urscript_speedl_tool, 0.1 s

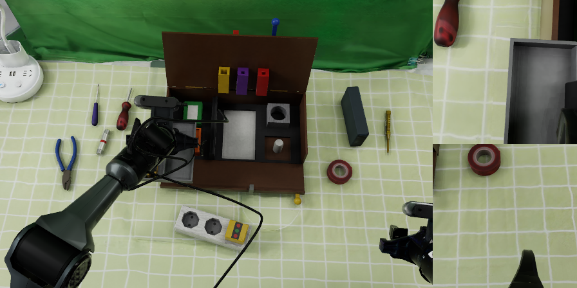R 354 852 213, 3 82 57, 100 1 -6, 47. L -109 921 435, 0 89 45, 100 2 -4, 11. Camera 1027, 0 91 42, 100 0 0

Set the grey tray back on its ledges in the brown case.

speedl(in_tool([0.000, 0.000, 0.000, 0.00, 0.00, 0.00]), a=5) # right
rq_move(131) # right
speedl(in_tool([0.045, 0.023, 0.029, 0.00, 0.00, 0.00]), a=5) # left
rq_move(255) # left
